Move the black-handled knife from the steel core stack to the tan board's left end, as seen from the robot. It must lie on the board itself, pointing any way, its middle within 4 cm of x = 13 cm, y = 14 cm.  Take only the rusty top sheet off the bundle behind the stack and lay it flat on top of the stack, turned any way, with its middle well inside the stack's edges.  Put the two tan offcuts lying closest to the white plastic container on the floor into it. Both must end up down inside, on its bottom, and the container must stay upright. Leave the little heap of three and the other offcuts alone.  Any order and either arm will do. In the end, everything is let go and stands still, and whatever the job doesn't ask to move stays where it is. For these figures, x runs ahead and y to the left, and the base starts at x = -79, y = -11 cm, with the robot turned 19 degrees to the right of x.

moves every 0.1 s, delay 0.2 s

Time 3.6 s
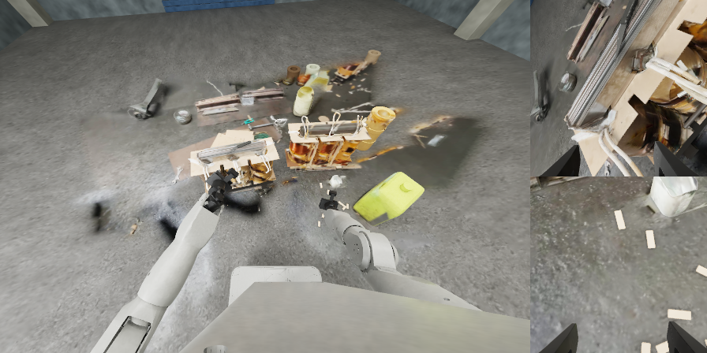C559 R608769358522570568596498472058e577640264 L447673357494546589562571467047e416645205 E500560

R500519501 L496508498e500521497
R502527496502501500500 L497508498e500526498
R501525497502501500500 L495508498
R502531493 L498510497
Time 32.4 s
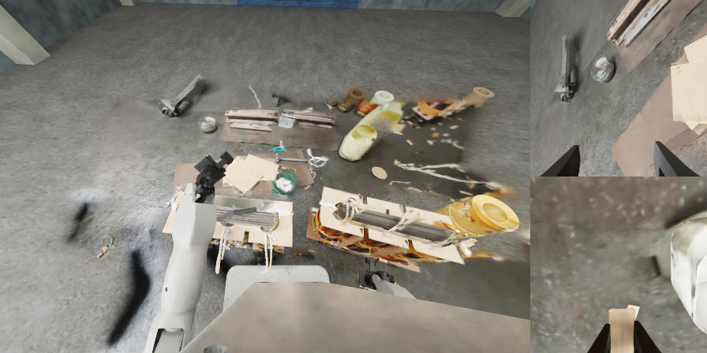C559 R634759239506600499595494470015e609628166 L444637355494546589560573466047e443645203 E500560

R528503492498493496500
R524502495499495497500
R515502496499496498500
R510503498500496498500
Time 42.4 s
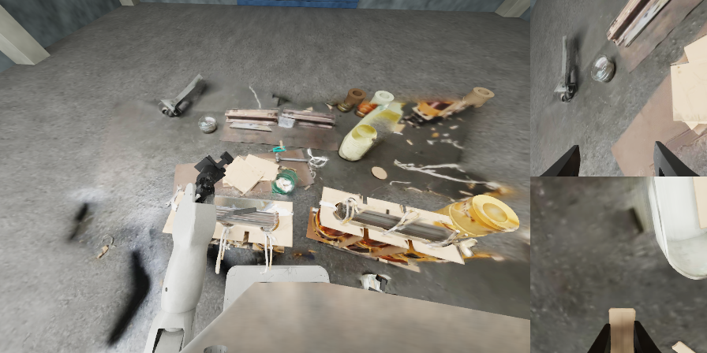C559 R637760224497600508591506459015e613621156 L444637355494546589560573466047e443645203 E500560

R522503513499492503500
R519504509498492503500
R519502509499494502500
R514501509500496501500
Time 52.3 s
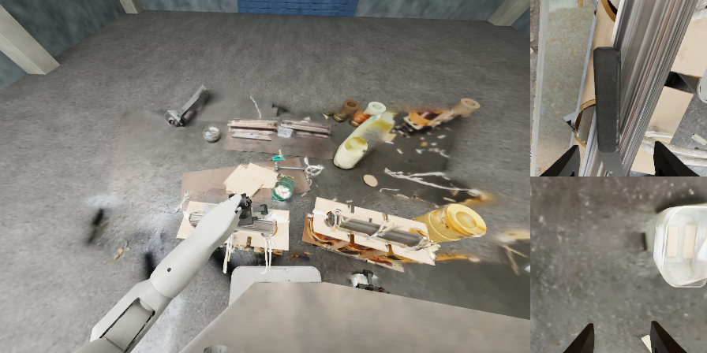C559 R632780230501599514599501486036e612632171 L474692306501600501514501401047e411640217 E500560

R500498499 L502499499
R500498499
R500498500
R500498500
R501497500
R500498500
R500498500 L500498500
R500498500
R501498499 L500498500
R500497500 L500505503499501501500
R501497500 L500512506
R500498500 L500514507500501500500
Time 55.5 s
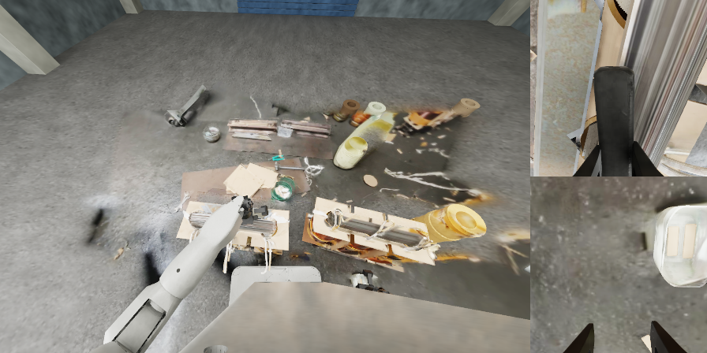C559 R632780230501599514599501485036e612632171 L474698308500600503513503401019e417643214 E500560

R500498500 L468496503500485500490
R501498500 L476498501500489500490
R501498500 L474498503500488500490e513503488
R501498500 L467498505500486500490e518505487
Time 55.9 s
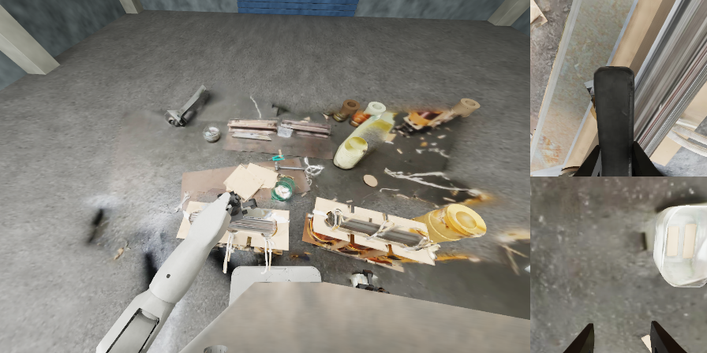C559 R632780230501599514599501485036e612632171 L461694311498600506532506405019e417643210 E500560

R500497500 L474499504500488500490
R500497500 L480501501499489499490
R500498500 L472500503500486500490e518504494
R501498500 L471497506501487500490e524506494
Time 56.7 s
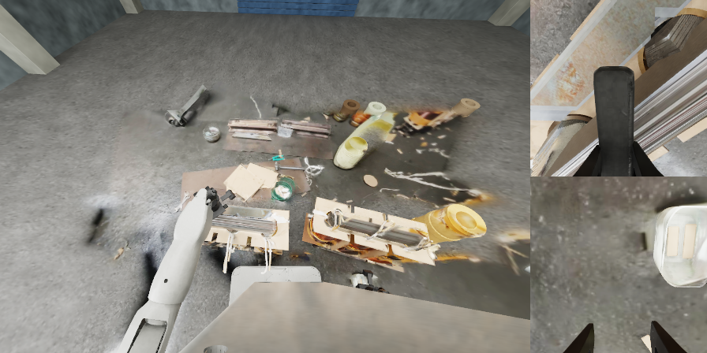C559 R632780230501599514599501485036e612632171 L438695315495600506563507423019e427647205 E500560

R500498500 L471498507500486500490
R501498500 L485499505500489497490
R501498500 L476496508501488500490e523503512
R500497500 L465495509501485501490e528504517
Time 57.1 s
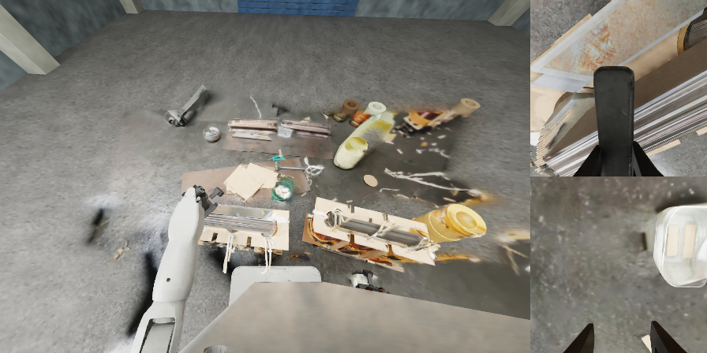C559 R632780230501599514599501485036e612632171 L426696316494600504576507435019e434649207 E500560

R500497500 L474496510501487500490
R500498500 L481498510501488498490
R501498500 L474497509501486499490e521500522
R501498500 L471495508501488501490e526501523
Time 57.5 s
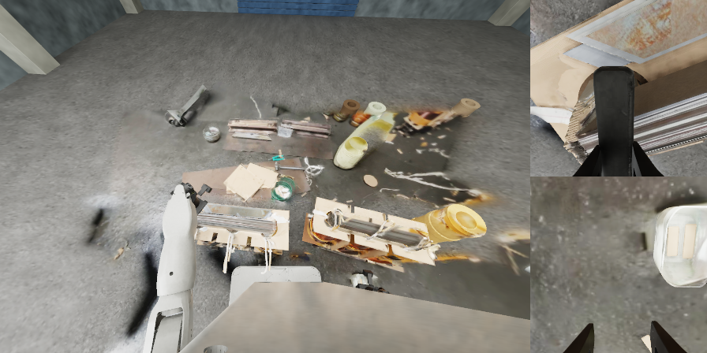C559 R632780230501599514599501485036e612632171 L414696318493600503586508449019e441650212 E500560

R500497500 L472495511502487501490
R500497501 L480497513502486498490
R501498500 L478495510501488499490e517497528
R501498500 L468497508501487501490e521496533
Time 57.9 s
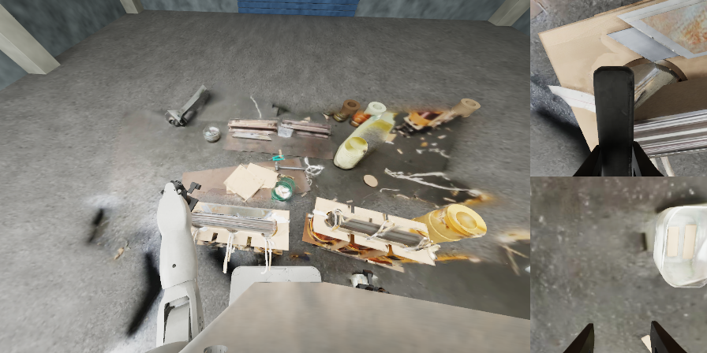C559 R632780230501599514599501485036e612632171 L403696320492600502594508466019e447651219 E500560

R500498500 L472501511502484500490
R500497500 L492502513502490498490
R500497501 L492507508500495497490e515493527
R500498500 L490510505500497495490e518492530
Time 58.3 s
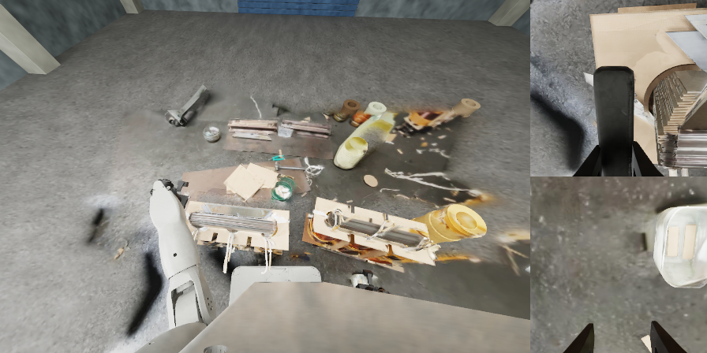C559 R632780230501599514599501485036e612632171 L391697322492600501598508484019e452650229 E500560

R501498500 L492513507500496494490
R501498500 L502508511501499494490
R500497500 L499505507501499496490e512492522
R500497500 L497504503501500498490e516491523
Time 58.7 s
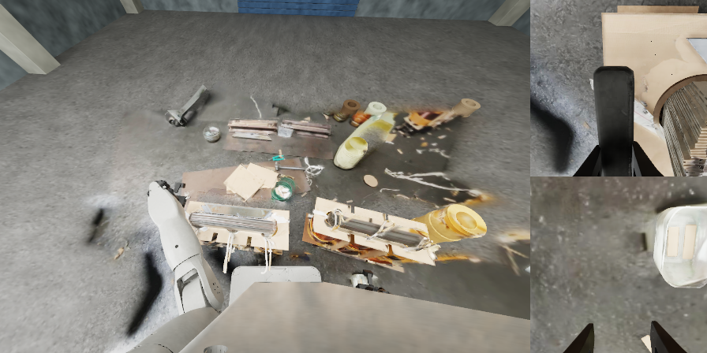C559 R632780230501599514599501485036e612632171 L388703323497600499599502489019e456648238 E500560

R500498500 L500503505501500498490
R501498500 L509503510501501496490
R501498501 L504503505500500497490e507493514
R500498500 L499503502500500498490e507493515
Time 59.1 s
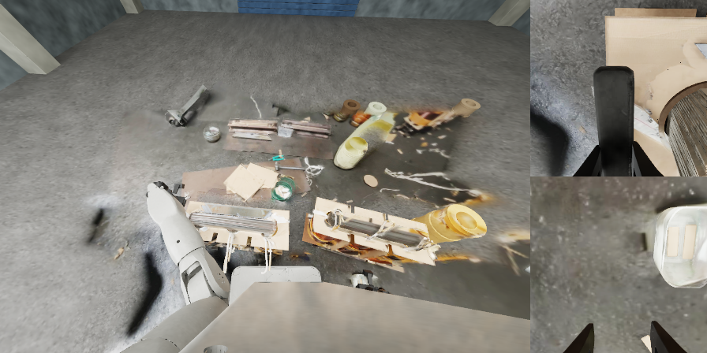C559 R632780230501599514599501485036e612632171 L386706323501600500599499490019e459646244 E500560

R500497500 L499501504
R500497500 L502499506
R500498500 L500496505
R501498500 L499495503
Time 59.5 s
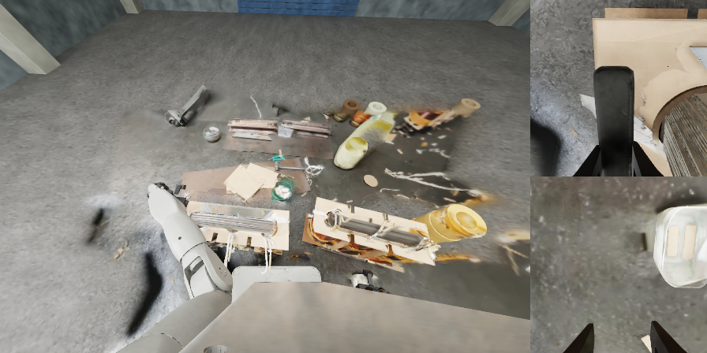C559 R632780230501599514599501485036e612632171 L387709323504600499599496490019e461645247 E500560

R501498500 L499495503
R500497500 L499495503
R500497500 L499495503
R501498500 L498495503
R501498501 L499495503
R500498501 L499496502
R500497500 L500496502
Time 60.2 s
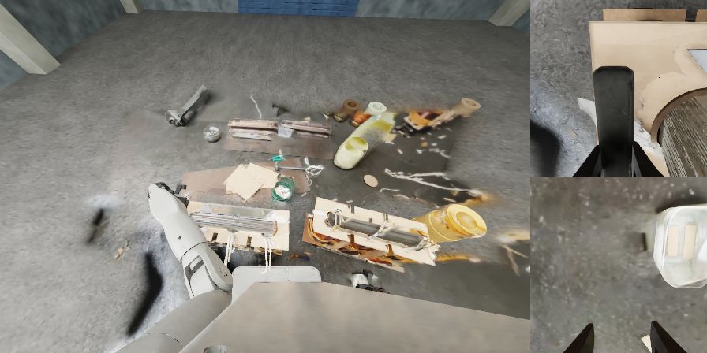C559 R632780230501599514599501485036e612632171 L387710323505600499599495490019e461645247 E500560

R500497500 L499496501
R500498500 L499496501
R501498500 L499496501
R501498500 L499497501
R500497500 L499497501
R500497500 L499497501
R500498500 L500497501
R501498500 L500497501
R501498500 L500497501
R500498500 L501507501
R500497500 L502518502
R500497500 L504523502500500498490
R500498500 L507524500
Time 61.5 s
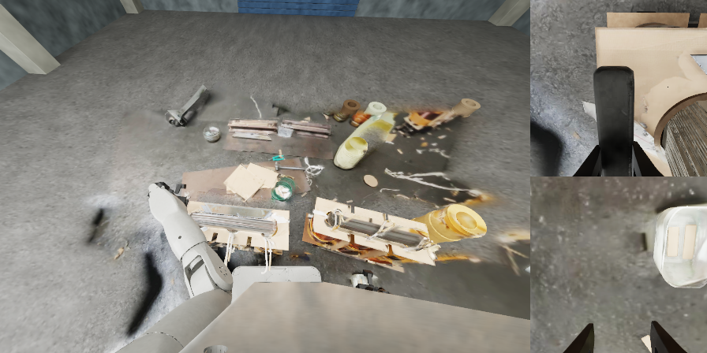C559 R632780230501599514599501485036e612632171 L387710325503600500599497490019e461645248 E500560

R501498500 L503517499
R501498500 L502511500
R500497500 L501507500e504495506
R500497500 L501507500e504495506
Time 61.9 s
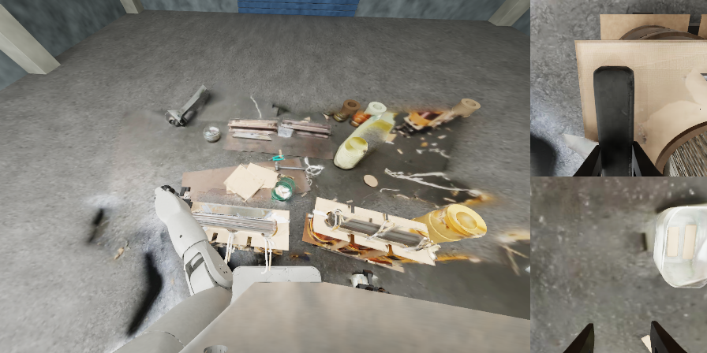C559 R632780230501599514599501485036e612632171 L389719325505600500599495489019e461644250 E500560

R500498500 L502503501500499500517
R501498500 L502501500500500500517
R501498501 L502500499500500500514
R500498500 L501500498
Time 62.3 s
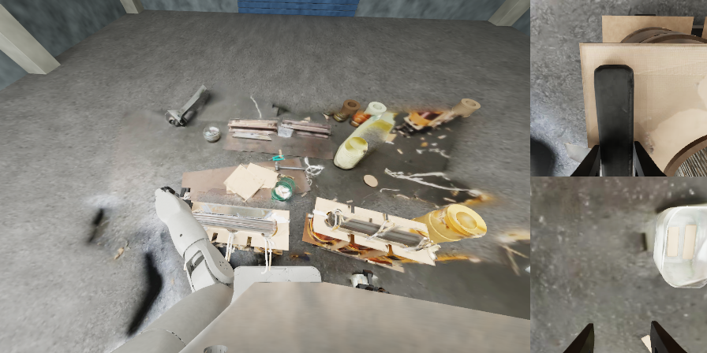C559 R632780230501599514599501485036e612632171 L388721325505600500599495490028e461644251 E500560

R500497500 L501500498
R500497500 L502500498
R500498500 L501500498
R501498500 L501487498
R501498500 L501474498
R500497500 L502461502500506503500
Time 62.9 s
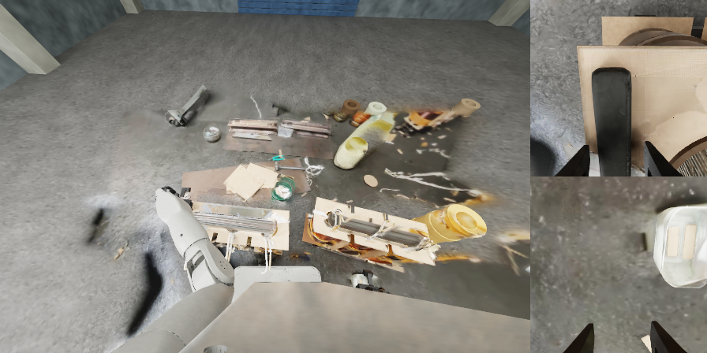C559 R632780230501599514599501485036e612632171 L388721325505600501599495490035e462644251 E500560

R500497500 L503456504501511506500
R500498500 L509462502502515508506
R501498500 L512471499502515508506
R501498500 L520483496500517504505
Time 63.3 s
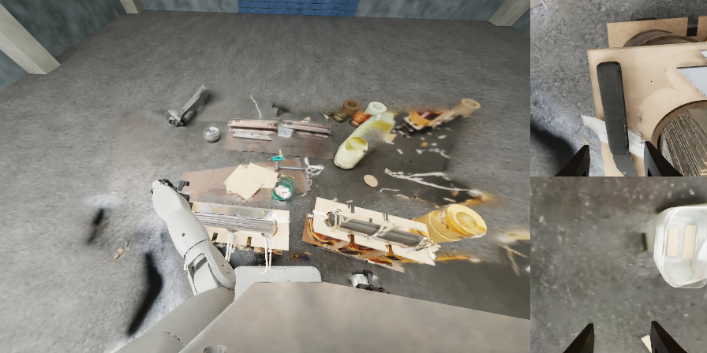C559 R632780230501599514599501485036e612632171 L389705329499600503598501480036e463645248 E500560

R500497500 L526489495498518500500e492507472
R500497500 L531493496497518499500e488507470
R500498500 L530496493497518500500
R501498501 L513497491498510501500
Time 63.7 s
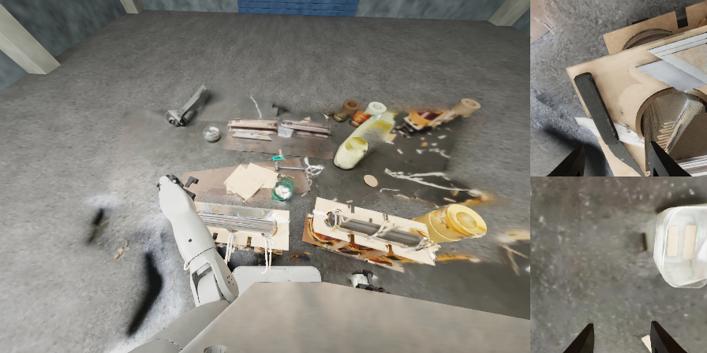C559 R632780230501599514599501485036e612632171 L400698330496600505589506456041e466647241 E500560

R501498501 L520499494498511500500e491502481
R500497500 L529499497498516499500e488503479
R500497500 L535499496497520499506
R500498500 L530500493497518500506
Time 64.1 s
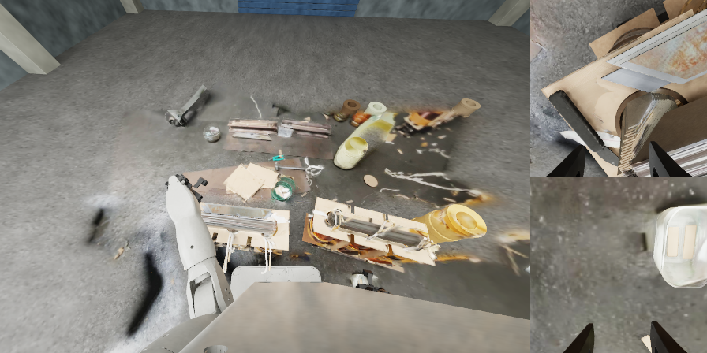C559 R632780230501599514599501485036e612632171 L410697330496600504579505439041e464649233 E500560

R501498500 L532500494497518500505e490501482
R501498500 L536500496497519499500e486501483
R500498500 L532500495497519499500
R500497500 L526499495498518500500
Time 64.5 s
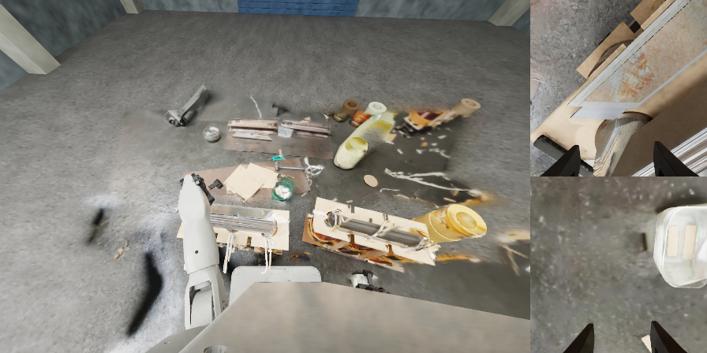C559 R632780230501599514599501485036e612632171 L425697330499600502560502420047e462650227 E500560

R500497500 L532499496498519500500
R500498500 L537499497498519499500e487499492
R501498500 L536499497497519499505e485498493
R501498500 L529499496497519500505
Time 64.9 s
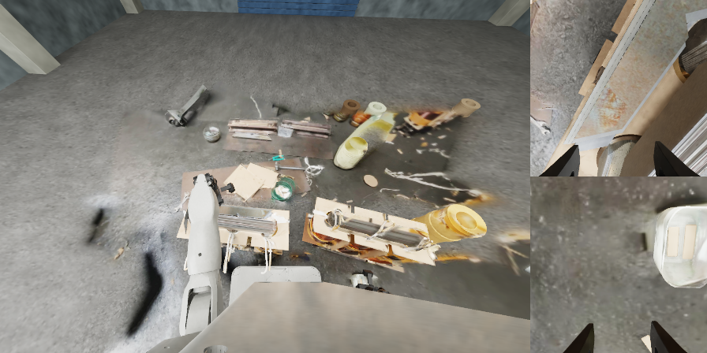C559 R632780230501599514599501485036e612632171 L438697329499600500536501407048e459651223 E500560

R500498500 L524499497498517501505
R500497501 L529499498498516500500
R500497500 L524499498498511499500e493498500
R500498500 L518503498498510499500e490497501
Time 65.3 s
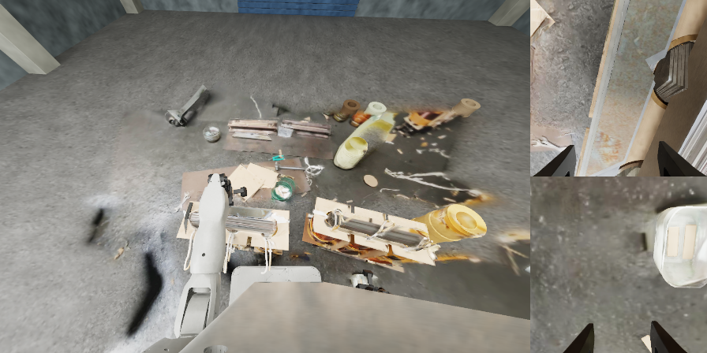C559 R632780230501599514599501485036e612632171 L451697329499600498511498401053e456651222 E500560

R501498500 L511505499499511500500
R500498500 L507505500499511501500
R500497500 L506503499499507501500
R500497500 L505504500499503500500
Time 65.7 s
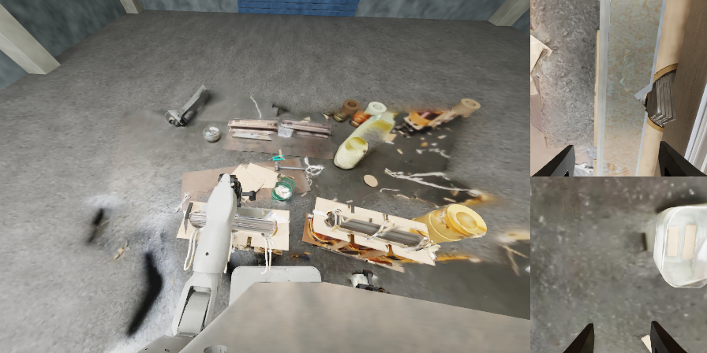C559 R632780230501599514599501485036e612632171 L460699328500600496495496400054e454651222 E500560

R500498500 L502506500
L502508499e492497500
R501498500 L502507498e491497500
R501498500 L500506499
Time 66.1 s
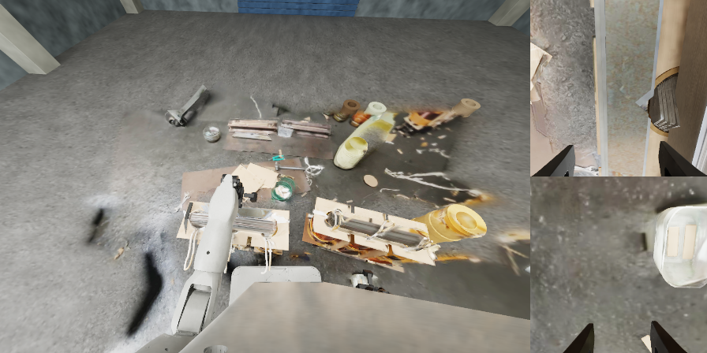C559 R632780230501599514599501485036e612632171 L462701328500600495490495401054e453651223 E500560

R501498500 L498506500
R500497501 L499504500
R500497500
R500498500 Le495498500
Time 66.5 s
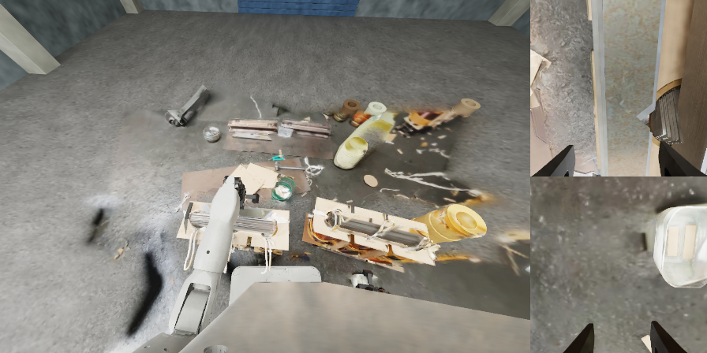C559 R632780230501599514599501485036e612632171 L464704328501600495489495401054e452651223 E500560

R500498500 Le495498500
R501498500 L497499500
R500498500 L498499499
R500498500
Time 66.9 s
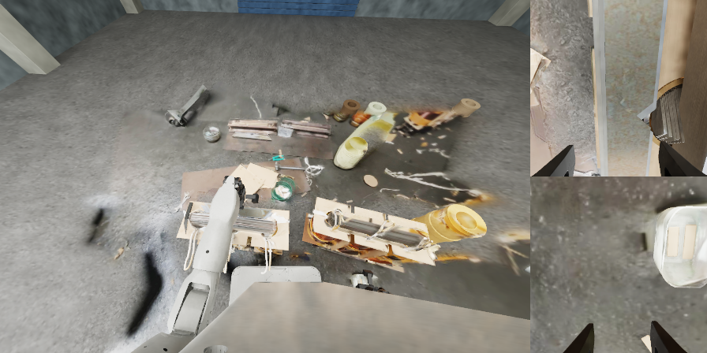C559 R632780230501599514599501485036e612632171 L463704328500600495490495401054e451651223 E500560

R500497500
R500497500
R500498500
R501498501
R500498501 L499498500
R500497500 L499498500
R500498500
R500498500
R501498500
R500498499 L500498500
R500498500 L500498500
R500498500 L504507499
R500498500 L508516499
R500497500 L511522499500501500500
R500497500 L513522499
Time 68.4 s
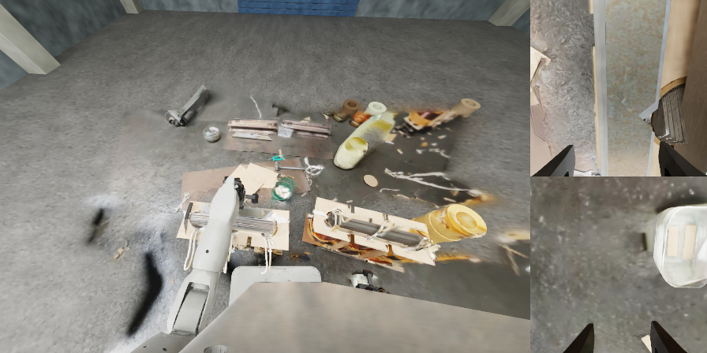C559 R632780230501599514599501485036e612632171 L463706328500600495490495401054e451651223 E500560

R500498500 L512519499e500498502
R501498500 L510517500e499497504
R501498501 L505511501
R500498500 L500507502
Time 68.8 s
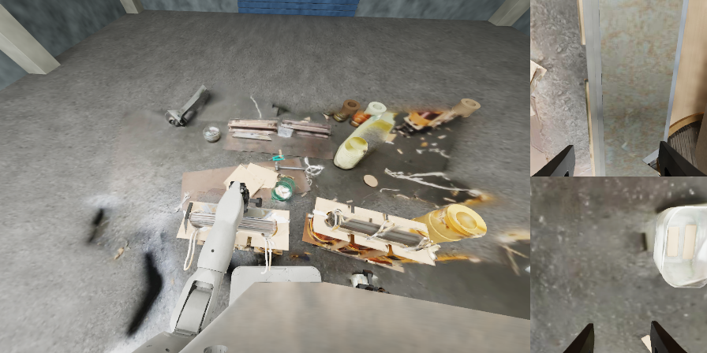C559 R632780230501599514599501485036e612632171 L468716327500600495489495401054e453651223 E500560

R500497500 L499504502
R500497500 L500504502
R501498499 L501504502
R501498501 L501504502
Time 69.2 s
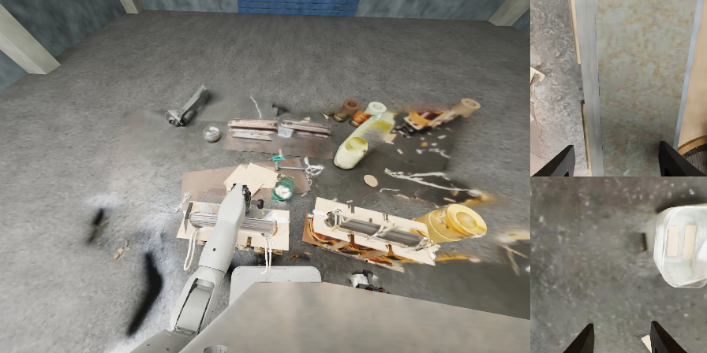C559 R632780230501599514599501485036e612632171 L469720327500600495489495401054e452651224 E500560

R501498500 L501503504
R500498500 L501502507e496497507
R500498500 L501501508e495497508
R500497500 L500501508
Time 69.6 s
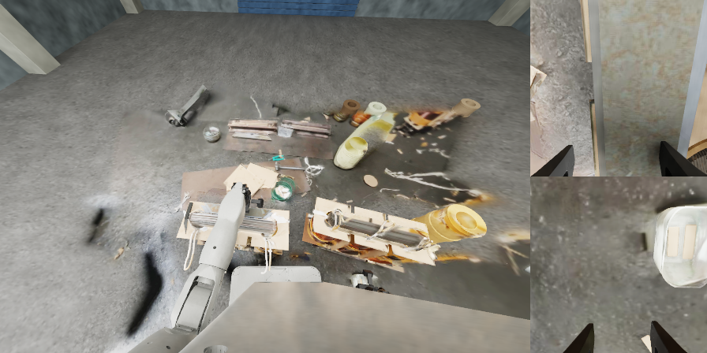C559 R632780230501599514599501485036e612632171 L469720329500600495489495401055e452650226 E500560

R500497500 L499501508
R500498500 L500501508
R500498501 L501497506
R501498500 L501494502
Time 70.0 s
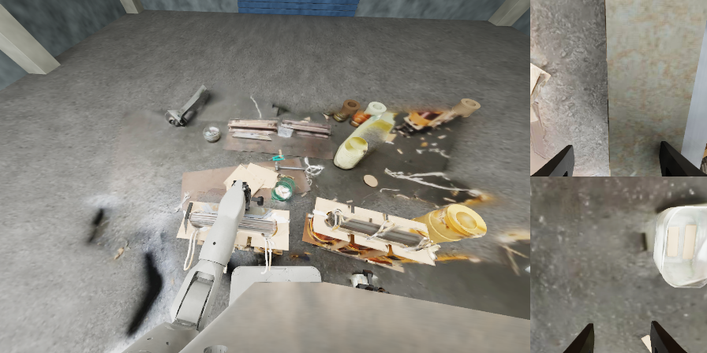C559 R632780230501599514599501485036e612632171 L469720332501600495490495401055e452650228 E500560

R501498499 L500491499
R501498500 L500490498
R500498500 L500491495
R500498500 L499494492e490498493
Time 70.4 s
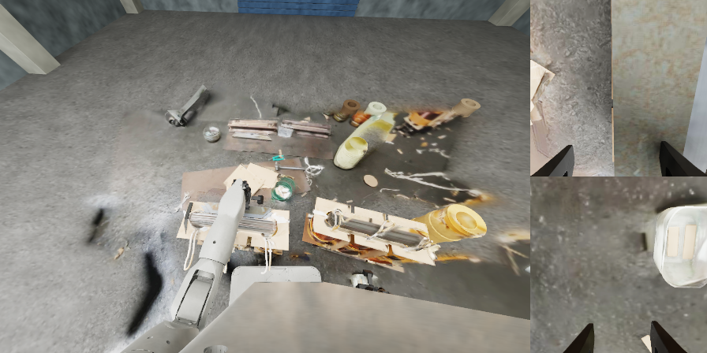C559 R632780230501599514599501485036e612632171 L469719333501600496489496401055e451650229 E500560

R500498500 L498497490e489498492
R500498500 L497498489
R500498500 L497497491
R500497500 L499497491
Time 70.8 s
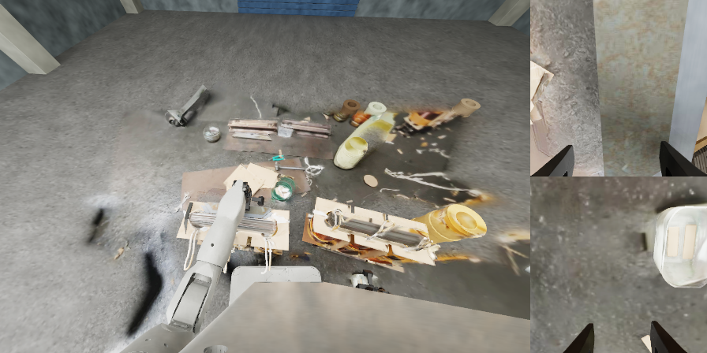C559 R632780230501599514599501485036e612632171 L469718330500600496489496401055e449650227 E500560

R500498500 L500497493
R500498500 L499498495
R501498500 L499498498
R500498500 L499497500
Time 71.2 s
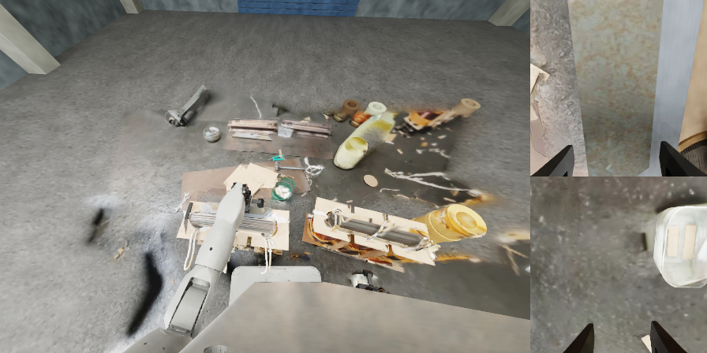C559 R632780230501599514599501485036e612632171 L469718327500600496489496401055e448650224 E500560

R500498500 L499497500
R500498500 L500497500
R500498500 L500497499
R500498500 L500498499
R500498500
R500497500
R500497500
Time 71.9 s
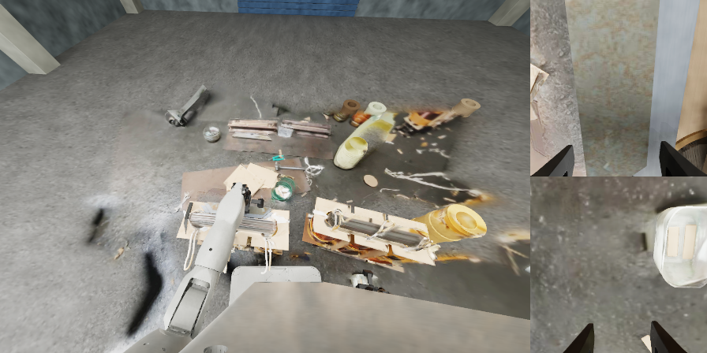C559 R632780230501599514599501486036e612632171 L469717327500600496489496401055e448650224 E500560

R500498500
hold
R500498500
R500498500 L500498500
R500498500 L500500501
R500498500 L500503501500499500500
R500498500 L500504502
R500498500 L501505501
R500498500 L501504502
R500498500 L502503501
R500498500 L502501501500500500475
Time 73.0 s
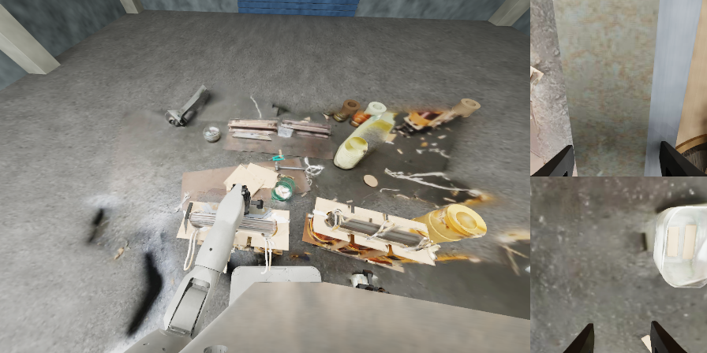C559 R632780230501599514599501486036e612632171 L468720326500600495490495401055e448650224 E500560

R500498500 L503499501500500500475e496497502
R500498500 L503499503501500500484e496497502
R500498500 L501498504501500500484
R500498500 L501498503501500500484
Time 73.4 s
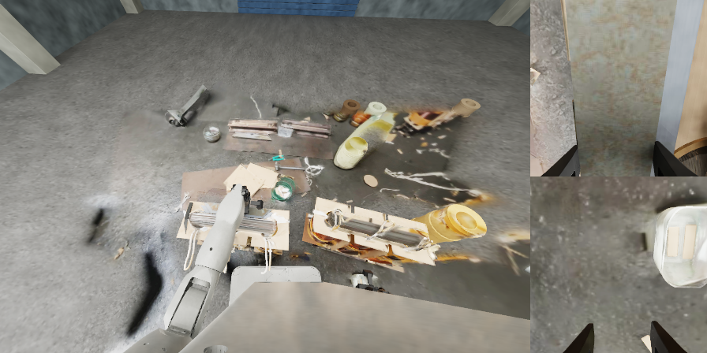C559 R632780230501599514599501486036e612632171 L468721326500600494491494401046e448650224 E500560

R500498500 L501491504
R500498500 L502484505
R500498500 L501477504
R500498500 L501472505
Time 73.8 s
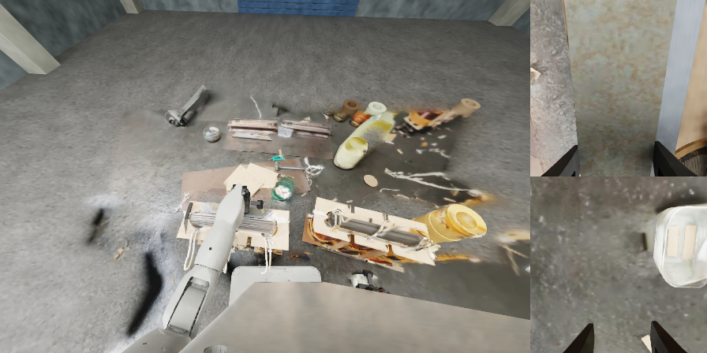C559 R632780230501599514599501486036e612632171 L468720326500600494491494401046e447650224 E500560

R500497500 L501465503
R500497500 L501459501e482495502
R500498500 L500456498e477495500
L496457494
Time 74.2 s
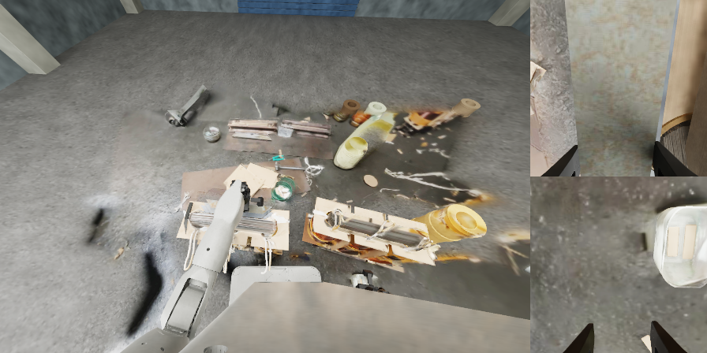C559 R632780230501599514599501486036e612632171 L469710327500600494491494401046e445650224 E500560

R501498500 L495471482503501500490
R501498500 L497485472504501500490
R500498500 L498500469e475495474
R500498500 L498505470e473493478
